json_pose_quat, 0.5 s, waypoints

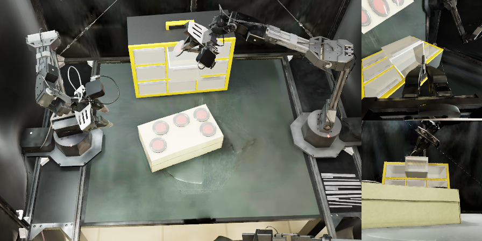R 167 48 343, 23 65 -73, 3 74 67, 11. L -56 305 265, 14 -68 -72, 97 23 -2, 61. Camera -747 101 1264, 56 -3 -83, -4 -100 0
{"right": {"position": [0.167, 0.048, 0.343], "rotation": [0.103, 0.053, 0.928, 0.354], "gripper": 0.011}, "left": {"position": [-0.056, 0.305, 0.265], "rotation": [0.288, 0.573, 0.728, -0.242], "gripper": 0.061}}

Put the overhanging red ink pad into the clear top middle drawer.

{"right": {"position": [0.173, 0.052, 0.308], "rotation": [0.100, 0.050, 0.951, 0.289], "gripper": 0.000}, "left": {"position": [-0.058, 0.302, 0.268], "rotation": [0.296, 0.574, 0.724, -0.242]}}
